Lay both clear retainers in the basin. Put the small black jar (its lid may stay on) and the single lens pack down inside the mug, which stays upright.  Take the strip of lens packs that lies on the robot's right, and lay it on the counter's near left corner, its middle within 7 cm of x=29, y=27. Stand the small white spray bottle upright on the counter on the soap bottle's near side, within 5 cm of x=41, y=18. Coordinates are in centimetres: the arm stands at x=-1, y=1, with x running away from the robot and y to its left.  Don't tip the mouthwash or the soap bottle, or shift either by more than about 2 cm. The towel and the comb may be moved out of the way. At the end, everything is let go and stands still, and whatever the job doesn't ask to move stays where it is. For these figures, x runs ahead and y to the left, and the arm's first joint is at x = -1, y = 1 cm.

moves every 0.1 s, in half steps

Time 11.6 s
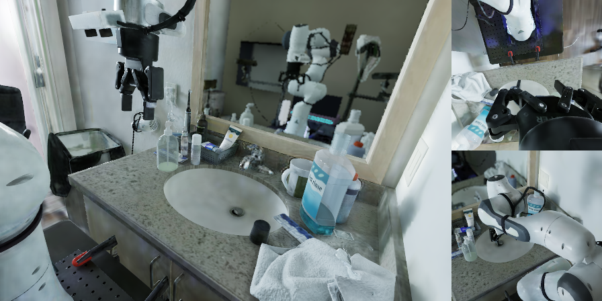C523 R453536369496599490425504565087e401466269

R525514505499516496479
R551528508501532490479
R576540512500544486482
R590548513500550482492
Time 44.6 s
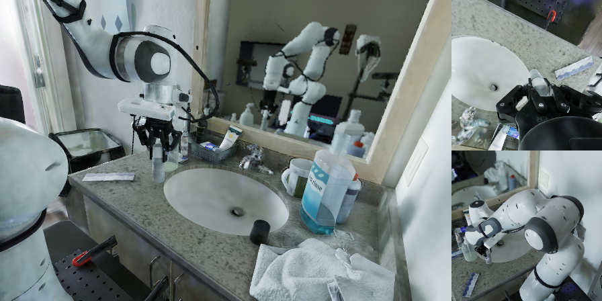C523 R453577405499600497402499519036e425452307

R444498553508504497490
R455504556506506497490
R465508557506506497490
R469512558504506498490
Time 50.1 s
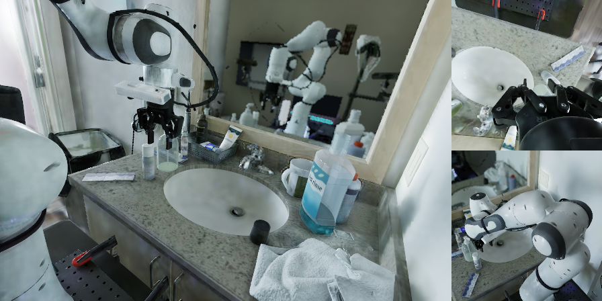C523 R457567403498600500407498536064e423452299

R589510440499524494511
R593512442499524494500
R594512446499524494500
R596514447499524494500
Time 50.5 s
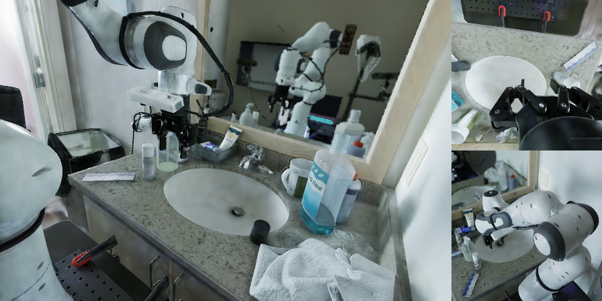C523 R469568394497600500412498547070e423453296

R596514449499524494500
R598516449501526492500
R599516451501526492500
R601518453501526492500
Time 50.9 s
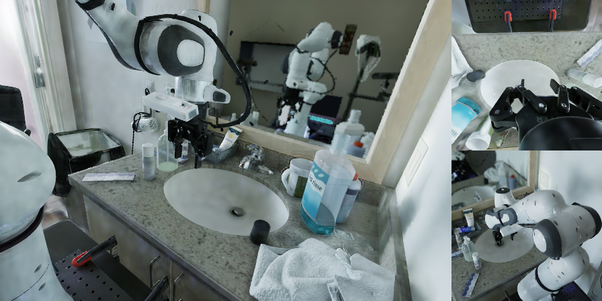C523 R481570386497600500419497558070e423453296

R601518455501526492500
R603520455499526492500
R603524455499524492500
R607524456497526492500
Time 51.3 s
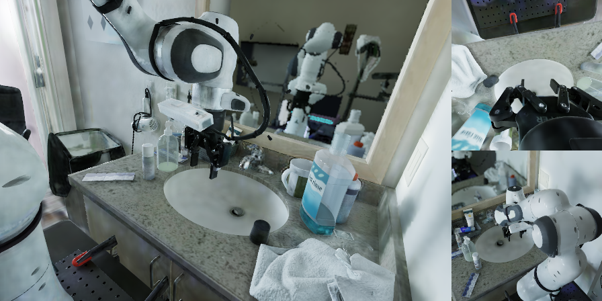C523 R492571378497600501427497568070e424453296

R610524458497526492500
R614524457497526492500
R615524457497526492500
R615524457495524493500
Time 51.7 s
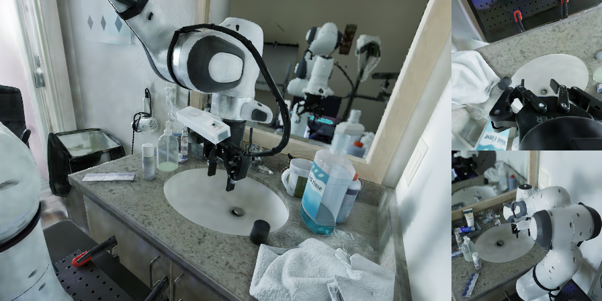C523 R504573370497600502437496577070e426452299

R617524455495524493500
R617524455495524493500
R619524453495524493500
R609542456495520493500
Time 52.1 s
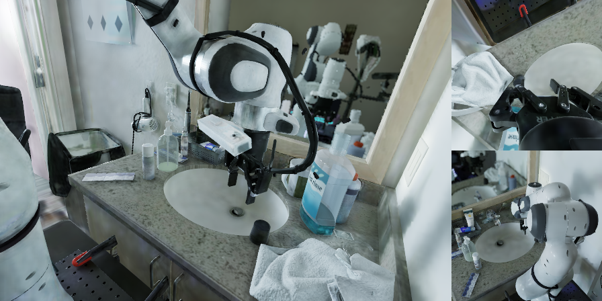C523 R517575363498600502447497585070e431452303

R598554463495516493500
R583562471495512495500
R568558481496510497500
R555554489496506497500
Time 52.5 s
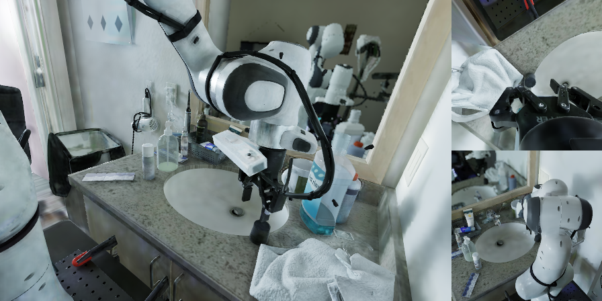C523 R524581358498600501452498588070e437452308

R548550494497504494500
R540544497497502494500
R536540497
R534536498
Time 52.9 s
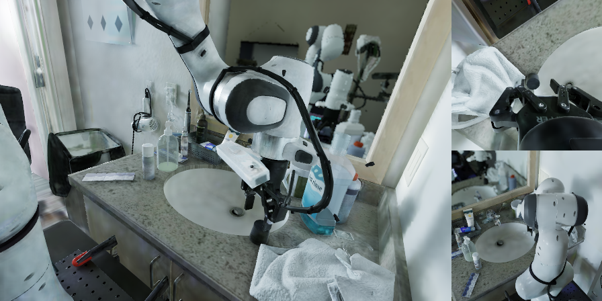C523 R526587357498600500453499588070e441453313

R532532498
R530526500
R528526500
R528528500
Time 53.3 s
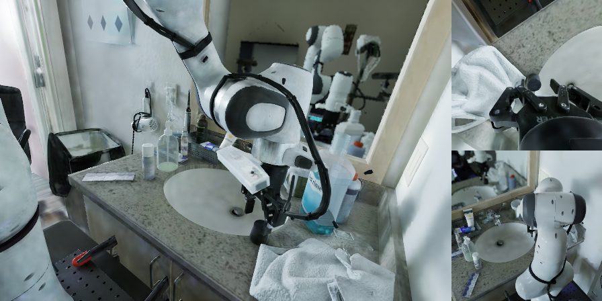C523 R527589357498600500453499588070e442454314

R528526500
R526522501
R526518501
R526514501
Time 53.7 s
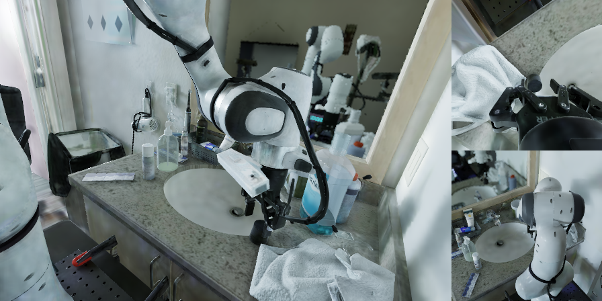C523 R527591357498600500453499588070e443454316

R526512501
R526512501
R522512499
R516508500
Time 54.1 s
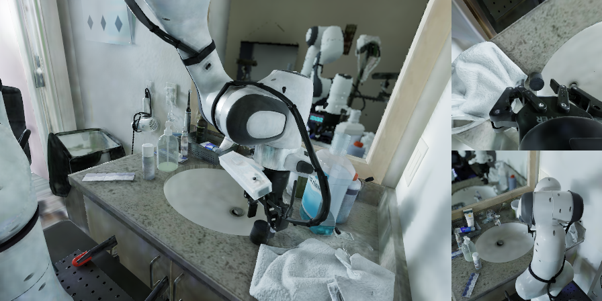C523 R529592357500600500453500588070e445454317

R510504501
R504500501
hold
R496498502
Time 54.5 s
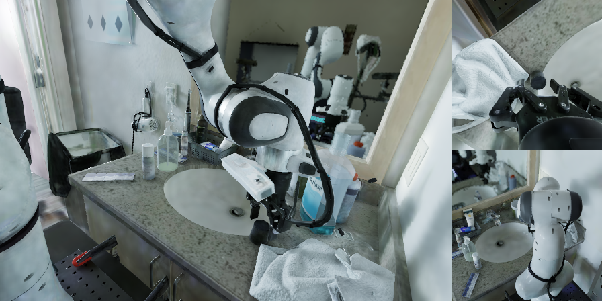C523 R530593357500600499453501588070e446455318

R496498502
R496498502
R496498501
R496498501
R496498501
R496498501
R496498501
R496498499
R496498499
R496498499
R496498499
R496498499
R496498499
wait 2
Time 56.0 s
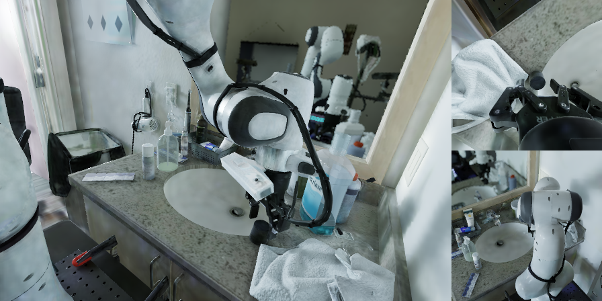C523 R530592357500600500453500588070e445455318

hold
hold
hold
hold
R502500500500500500460
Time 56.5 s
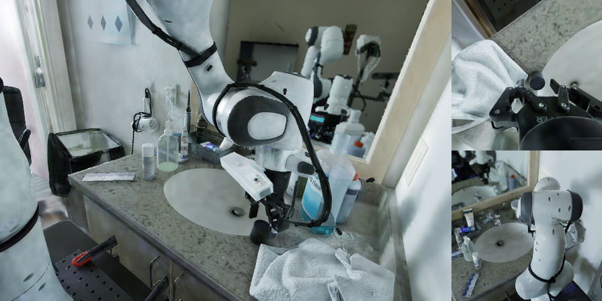C523 R530592357500600500453500588068e445455317

R502500500500500500460
R502500500500500500460
R502500500500500500460
R502500500500500500460
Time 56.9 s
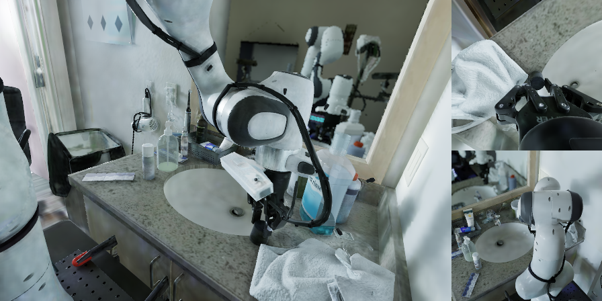C523 R530592357500600500453500588042e445455317

R502500500500500500460
R502500500500500500460
R502500500500500500460
hold
hold
R500500502
R500500502
R500500502
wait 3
R505460520
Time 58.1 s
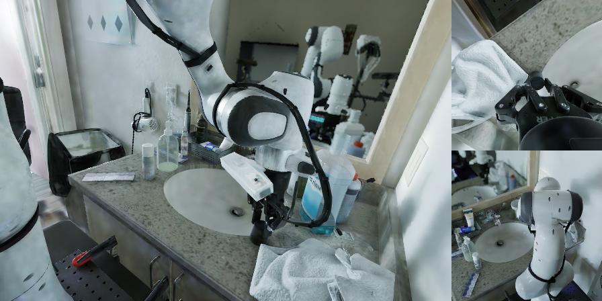C523 R530592357500600500453500589042e445455317

R507420537500502500490
R511398571496510501490
R514390597492518501490
R518400613488524500490
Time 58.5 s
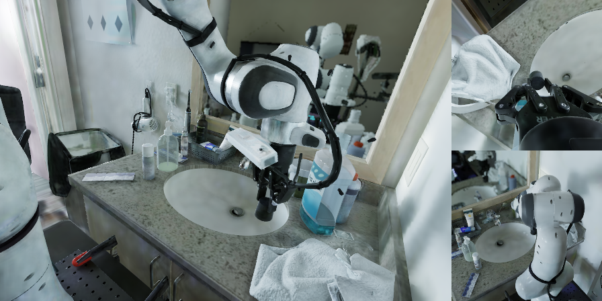C523 R532579368501600501457499590042e442454316

R523414618484526500490
R528434605484524500490
R534450592484522500490
R539462582484522500490
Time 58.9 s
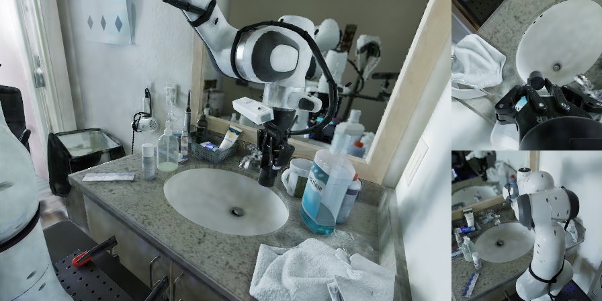C523 R534566384501600499467501594042e443455320

R533480552484516500490
R539484553486514500490
R546486559486512500490
R553482570488512502490
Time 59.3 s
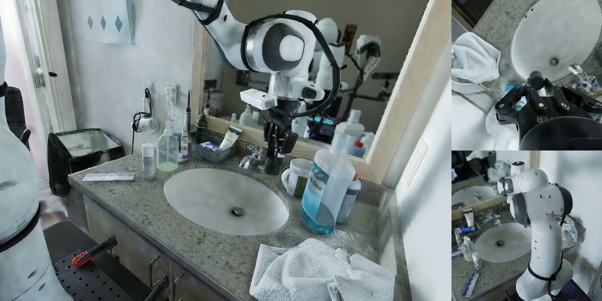C523 R539562393502600496472504596042e447457327

R541488555488510502490
R548494558490508501490
R554498562492506503490
R563496571492506503490
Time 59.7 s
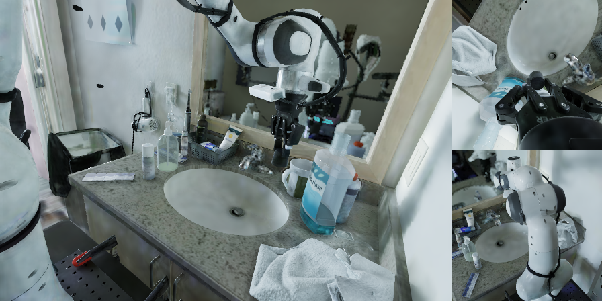C523 R545560400502600494474506596042e451460333

R551500556492506503490
R559504555492504503490
R569506554494504503490
R576506555494504503490
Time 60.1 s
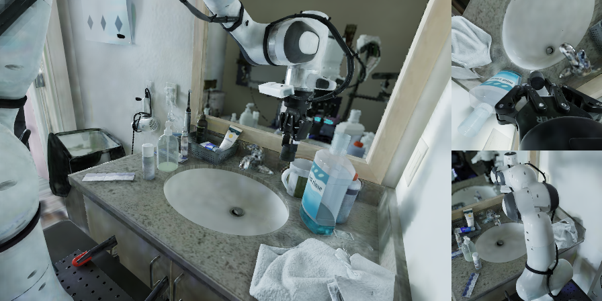C523 R552558408502600493475507596042e457465341

R564508544494504503490
R561512535495502505490
R556514527495500505490
R553512521
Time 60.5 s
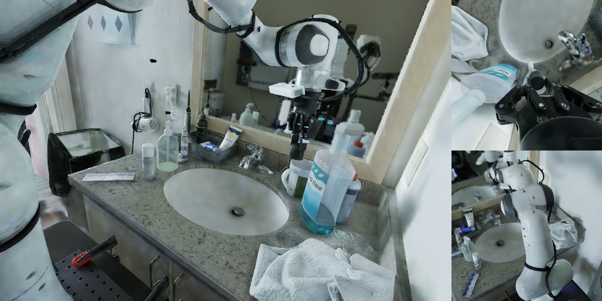C523 R562559413502600493476508597042e464473347

R547512518
R538512517
R532510516
R526510515
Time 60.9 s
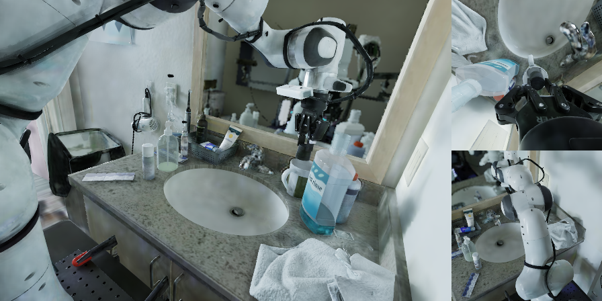C523 R567559414502600492476508597042e468478350

R524510513
R522510511
R521510509
R515510508
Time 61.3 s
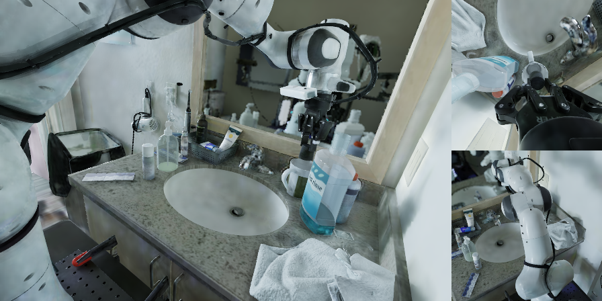C523 R570559415502600492476508597042e471481351

R511510507
R505508505
R502508504
R500508502
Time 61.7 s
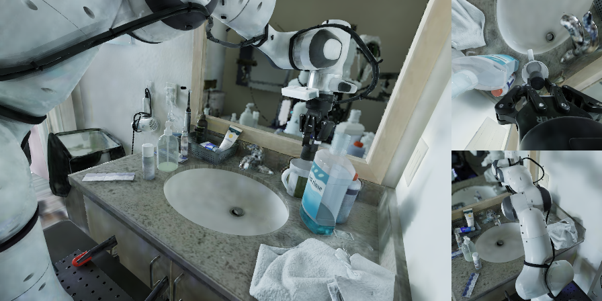C523 R571560416502600492476508597042e472482352

R498508502
R500508502
R500506502
hold
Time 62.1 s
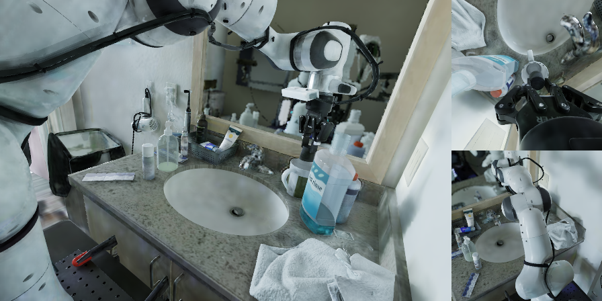C523 R571561416500600491476509597042e473484352

hold
hold
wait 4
R499528496
R499554494
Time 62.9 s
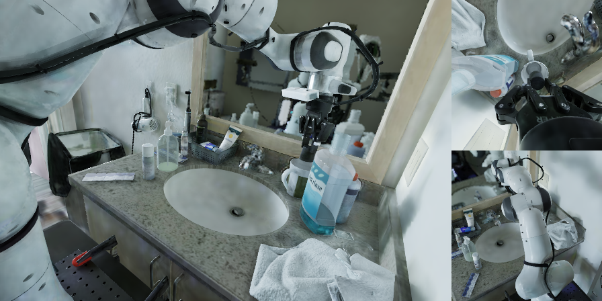C523 R571562416500600490476509597042e473484353

R499574492
R503566496
R504560498
R504548498503500496490
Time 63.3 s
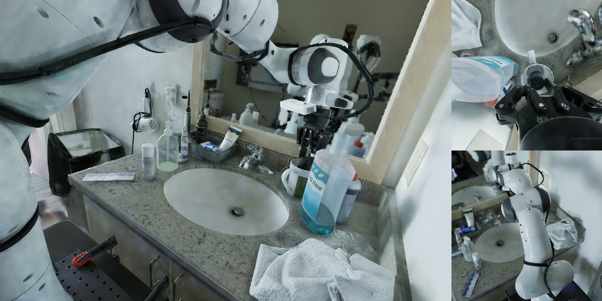C523 R571571415499599489476510596042e474486353

R504542499505500495490
R504538499505500495490
R502534500
R502530500
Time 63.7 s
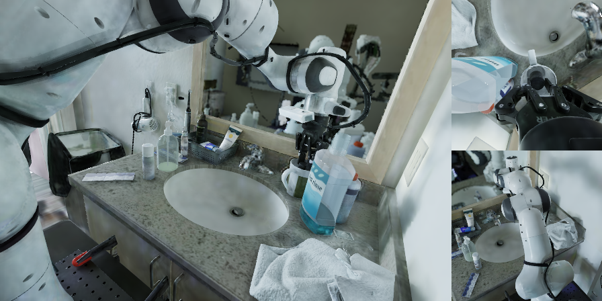C523 R571576414499600490476509597042e474486353

R502528500
R502522500
R504522499
R504522501
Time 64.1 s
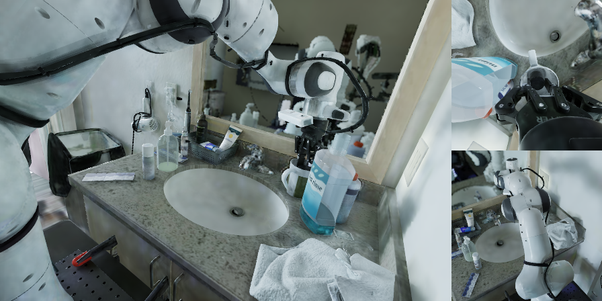C523 R571578414499600490476509597042e474486354

R504520501
R504516501
R504512501
R504510501
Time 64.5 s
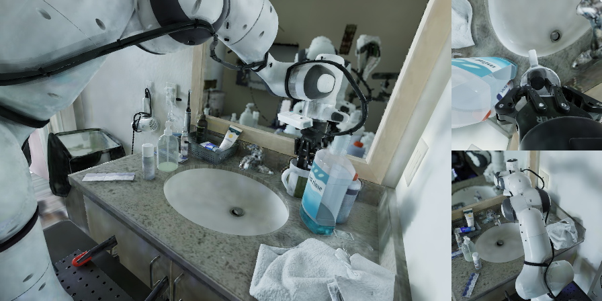C523 R571580414499600490476509597042e474486354

R504508501
R502506502
hold
R498498500500500500514
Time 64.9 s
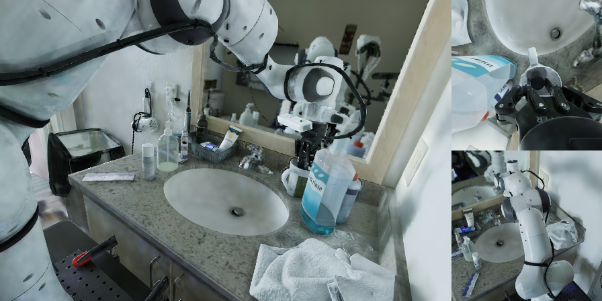C523 R572581414501600491476508597042e474486354

R496496499500500500508
R496496499500500500508
R496496499
R496496499
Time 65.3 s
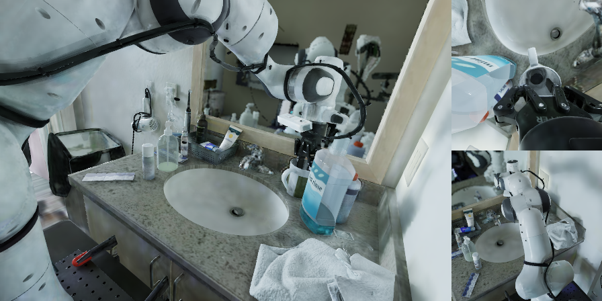C523 R571581415501600492476508597050e474486354

R498496498
hold
hold
hold
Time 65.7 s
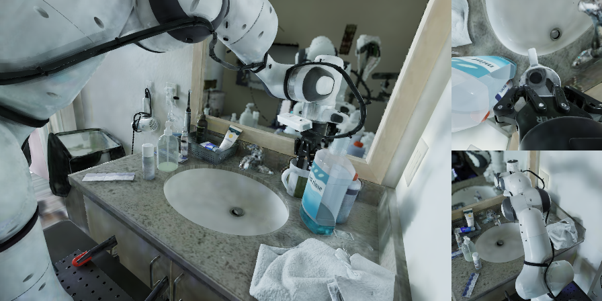C523 R571580414501600492476508597050e474485353

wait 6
R499454504
R497408508
R470400502
R443408493
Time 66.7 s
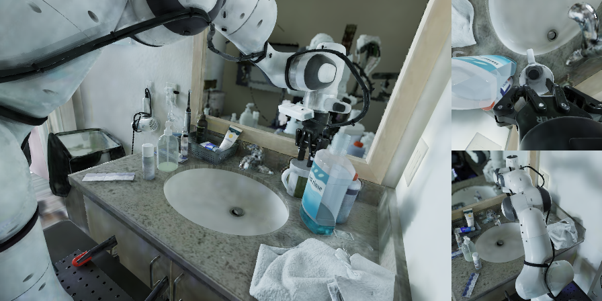C523 R570571416501600494475506597050e472482352

R421434484
R409464465494506503500
R403480448492510501500
R403488436494514499500
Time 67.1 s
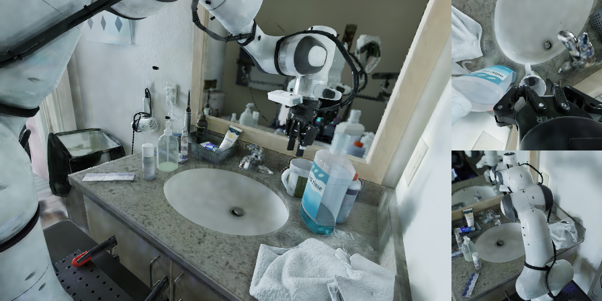C523 R558564414499600493476506597050e465473347

R431492446496512497500
R441494435498516496500
R450496422499522496500
R450498410501526494500
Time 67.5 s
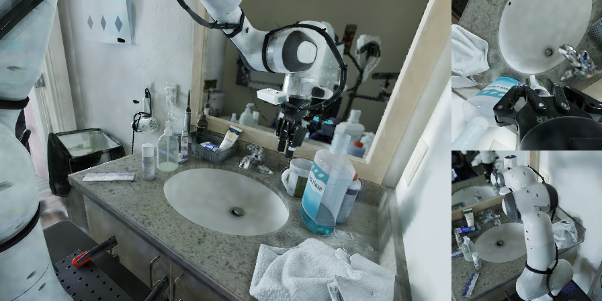C523 R549564406498600493482506598050e457466340

R462498426499522494500
R460496422501524494500
R460496420501526494500
R458498411501528494500
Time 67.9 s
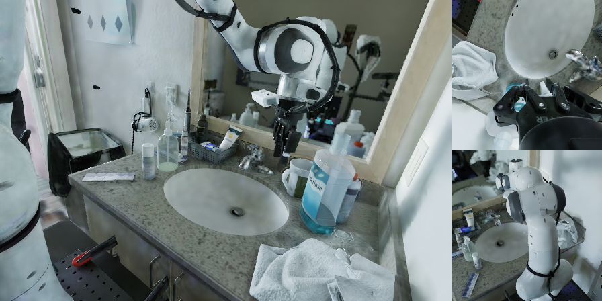C523 R544564397498600494491505599050e452460333

R467496428499522496500
R470498425501522496500
R476498420501524494500
R478502408501528494500
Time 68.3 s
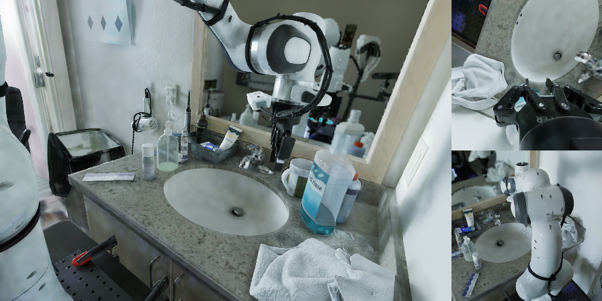C523 R538564385498600496502504600050e446456324

R484500425501524494500
R490502421501522494500
R495504416501524494500
R500508403501526496500
